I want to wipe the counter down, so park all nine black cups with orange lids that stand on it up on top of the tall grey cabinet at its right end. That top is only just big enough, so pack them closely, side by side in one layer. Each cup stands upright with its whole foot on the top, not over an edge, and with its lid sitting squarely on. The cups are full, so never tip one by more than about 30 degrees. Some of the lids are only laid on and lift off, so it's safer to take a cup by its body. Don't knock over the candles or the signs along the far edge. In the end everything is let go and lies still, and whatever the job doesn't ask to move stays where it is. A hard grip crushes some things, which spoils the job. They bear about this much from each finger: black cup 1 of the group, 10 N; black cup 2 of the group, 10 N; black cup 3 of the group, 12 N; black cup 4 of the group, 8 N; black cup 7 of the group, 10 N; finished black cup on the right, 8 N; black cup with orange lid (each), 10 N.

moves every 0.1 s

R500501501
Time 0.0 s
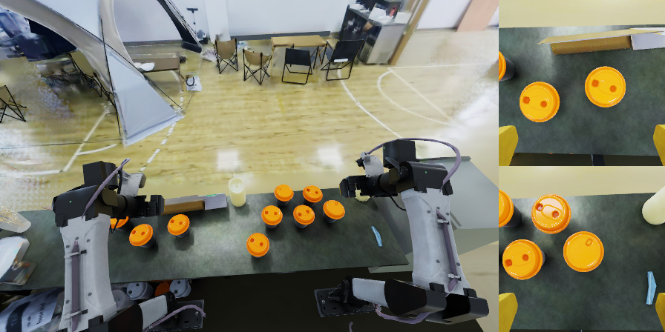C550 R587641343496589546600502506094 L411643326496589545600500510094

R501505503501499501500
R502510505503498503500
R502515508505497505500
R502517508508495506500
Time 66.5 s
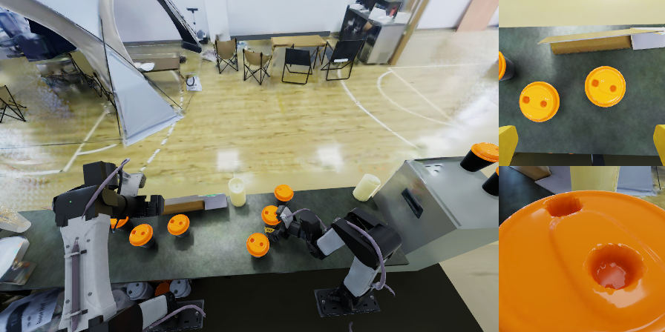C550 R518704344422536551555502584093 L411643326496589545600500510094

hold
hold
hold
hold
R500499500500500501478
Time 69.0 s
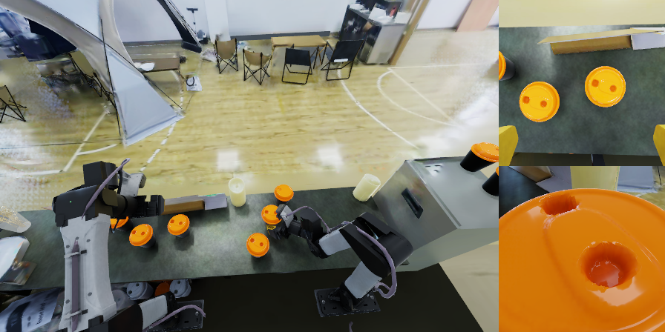C550 R518701344422538550555503584072 L411643326496589545600500510094

R501473502502501501500
R502469503503502502500
R507470503502504502500
R512472503502506501500
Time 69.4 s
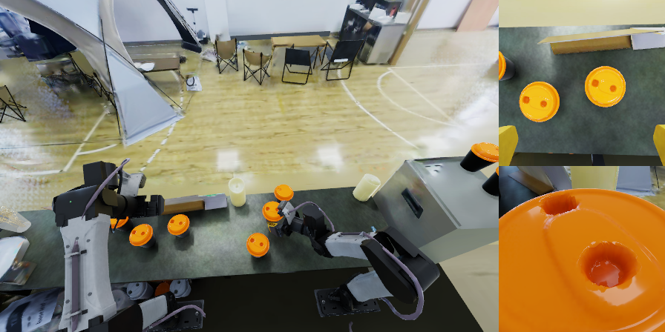C550 R519691343423537551556502583072 L411643326496589545600500510094

R521468505502511501500
R529464508502515501500
R536460510502518501500
R540458511502520502500
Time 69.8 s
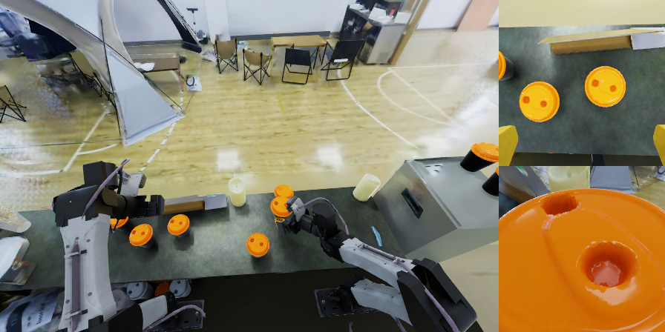C550 R528681343431538561567502575072 L411643326496589545600500510094

R546457511502522502500
R549457511502524501500
R555456512502526501500
R558456513503527501500
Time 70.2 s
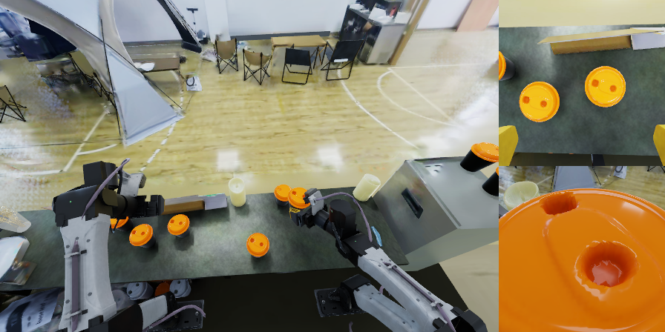C550 R544667346448538576583501556072 L411643326496589545600500510094

R561457513503527501500
R562458511502525501500
R562459510501524501500
R561459510501522501500
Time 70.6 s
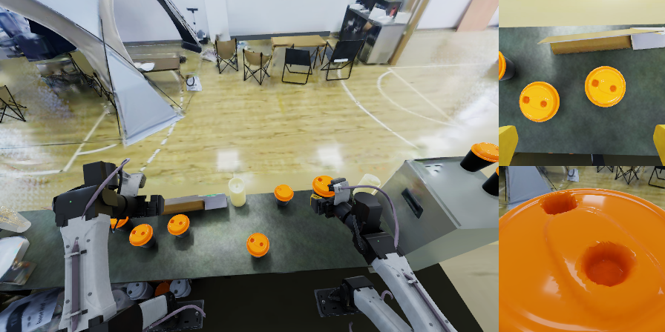C550 R565654349472537588595501530072 L411643326496589545600500510094

R559459509501521501500
R558460509501520500500
R557462509501519500500
R558464509500518500500
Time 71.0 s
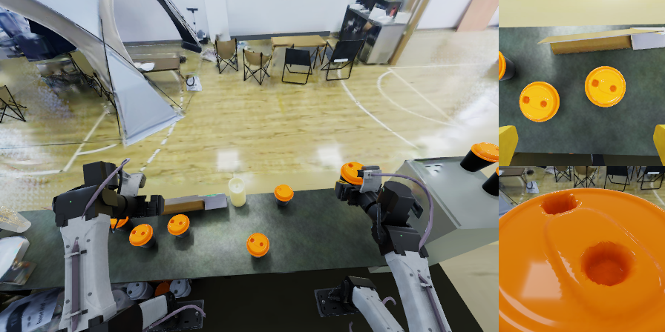C550 R586638352495534594600500505072 L411643326496589545600500510094

R558467509499518501500
R557466508499518501500
R549472508499515501500
R544476507500513501500
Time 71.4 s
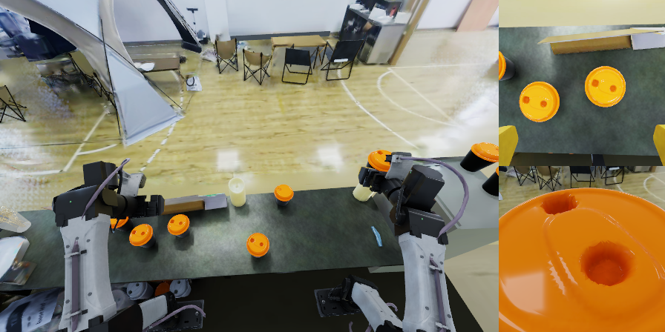C550 R604627354515535592599500484072 L411643326496589545600500510094

R541480506500512501500
R530489506499509501500
R532494506499510501500
R538498506499512501500
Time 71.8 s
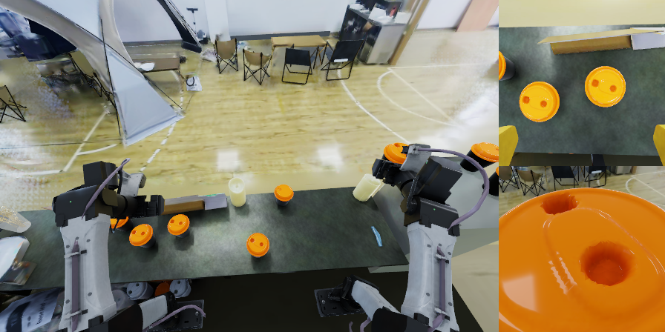C550 R614621356524534591597500474072 L411643326496589545600500510094

R547498506498516501500
R537500506499512501500
R539500506499513501500
R543501505500514501500
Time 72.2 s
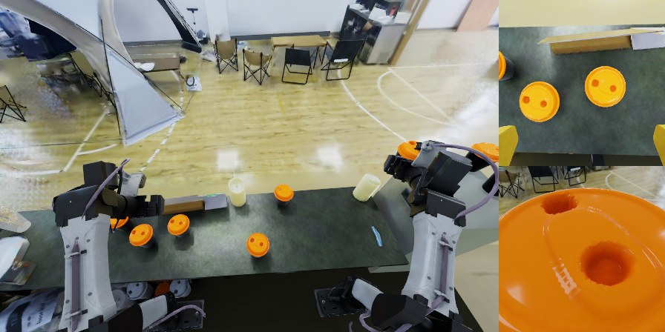C550 R625621357536536586592500462072 L411643326496589545600500510094

R550501507500516501500
R539504505500512501500
R540503506500512501500
R543501506500513500500
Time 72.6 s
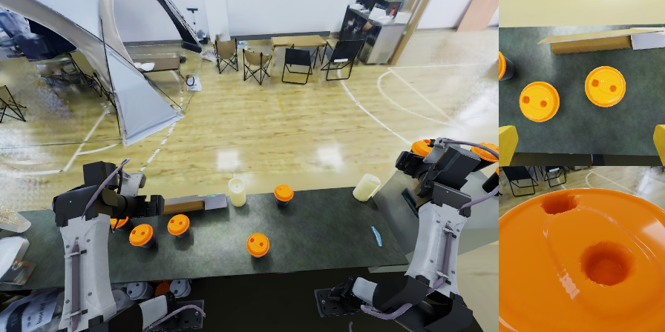C550 R637621359546536581587500450072 L411643326496589545600500510094

R550501508500515500500
R540504506500512501500
R541505506500512501500
R544502507500512500500
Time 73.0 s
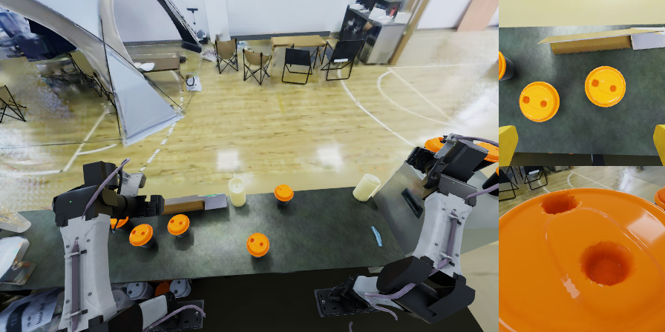C550 R649621362555536575580500441072 L411643326496589545600500510094

R550502509501514500500
R540506507500511501500
R540510507500510501500
R543510509500510500500
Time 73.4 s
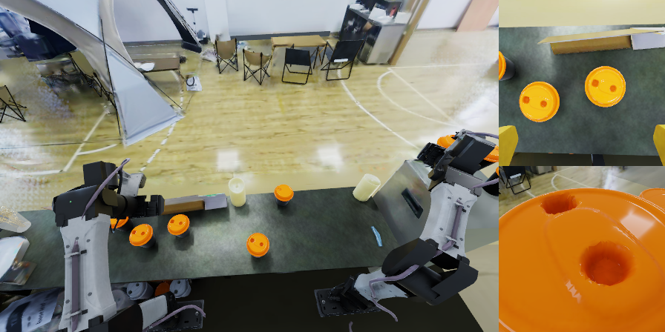C550 R661621365563536569574500433072 L411643326496589545600500510094

R549512511500511500500
R539514509499509501500
R536521510499507501500
R534521511500506501500
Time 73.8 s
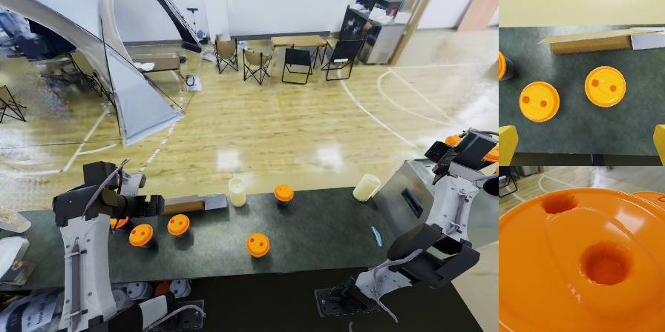C550 R671624369568536564569500428072 L411643326496589545600500510094

R534523511500505501500
R529527510500504501500
R524525509500503501500
R519524507
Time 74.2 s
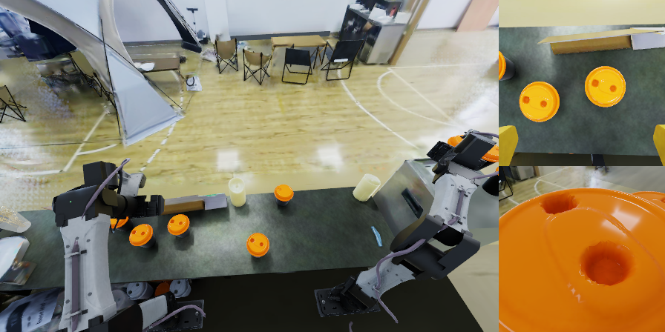C550 R678628372569534563567500426072 L411643326496589545600500510094

R516524505498502502500
R515525505498502503500
R514525505498502502500
R514524505
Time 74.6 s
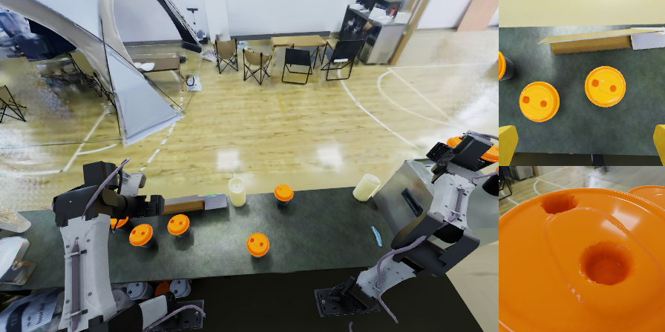C550 R680630374570534563567500426072 L411643326496589545600500510094

R514524504498502502500
R514527503498502503500
R514529503498502503500
R512527502498501503500
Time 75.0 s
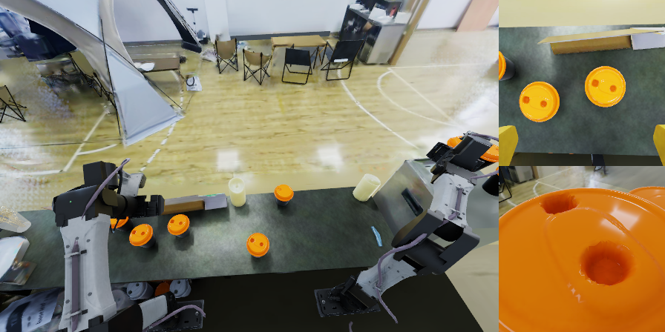C550 R681631374570533563567501426072 L411643326496589545600500510094

R510526501497501503500
R508527501497501504500
R508527502497501504500
R507527502497501504500
R508527502497501504500
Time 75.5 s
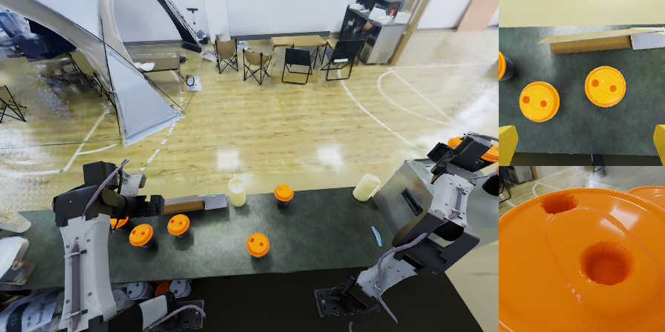C550 R682633375570533563566501425072 L411643326496589545600500510094

R506524501497501504500
R504516500498501502500
R501506500
hold
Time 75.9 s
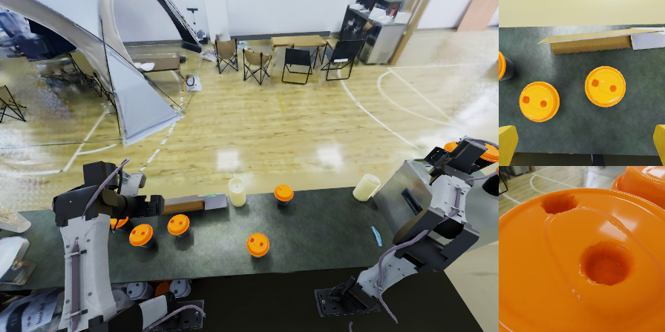C550 R684638375570537562566500425072 L411643326496589545600500510094

hold
hold
R500499500500500500510
R500499500500500500510
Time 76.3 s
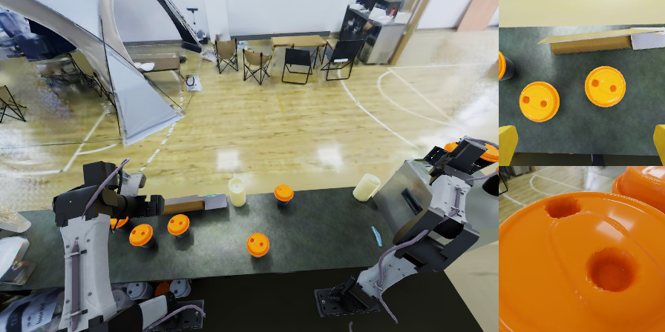C550 R684638375570536562566500425079 L411643326496589545600500510094

R500499500500500500506
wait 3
R493493494
R486486489
R478479482
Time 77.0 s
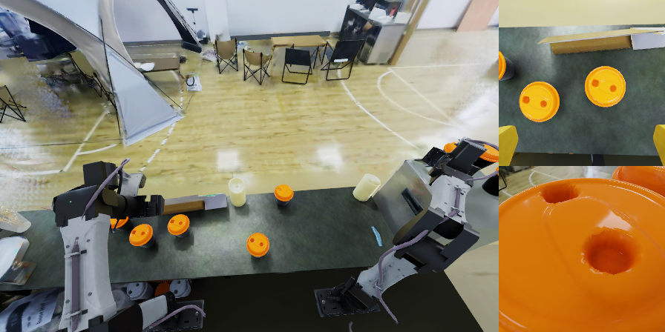C550 R683640374569539561566500425082 L411643326496589545600500510094

R471466477
R464454473503500497512
R461450471503500497512
R463457473503500497506
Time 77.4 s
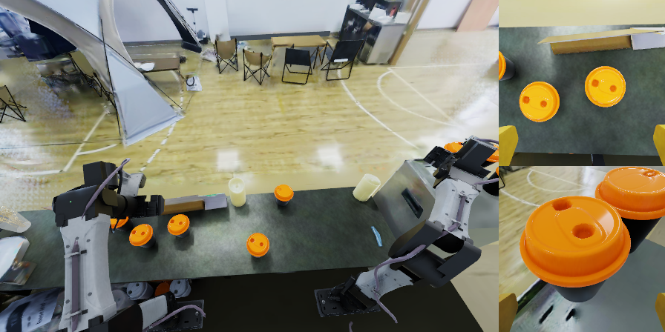C550 R674629364570539560565500424093 L411643326496589545600500510094

R466464478503499497500
R476479487
R485489494
R490496498
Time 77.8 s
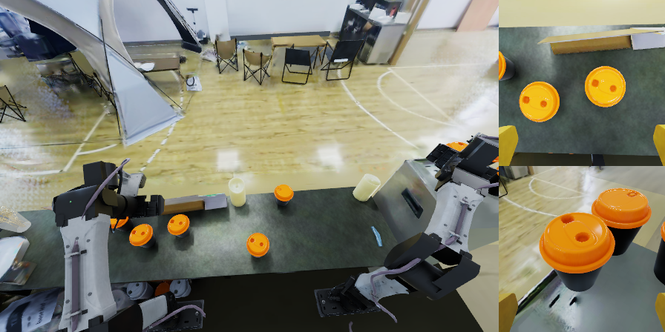C550 R669623360571536561565501424093 L411643326496589545600500510094

R491498499
R491496500
R493494499
R495493498
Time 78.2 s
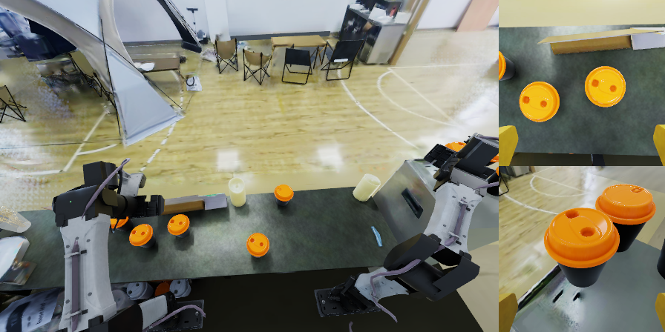C550 R668623360570536561565500424093 L411643326496589545600500510094

R497496498
hold
hold
R500502501
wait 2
R498503504499499501500
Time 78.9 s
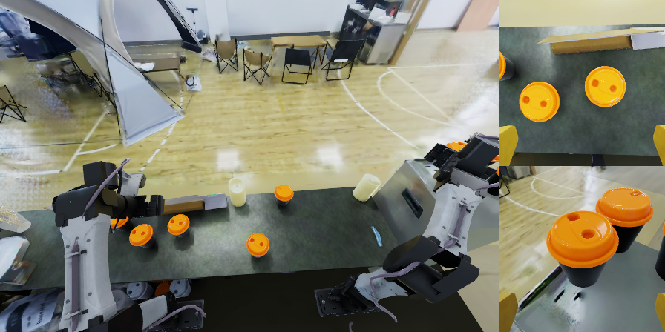C550 R667622360570536561566500425093 L411643326496589545600500510094

R489509514499495501500
R476517529500490500500
R460528544500484500500
R442536552500478500500
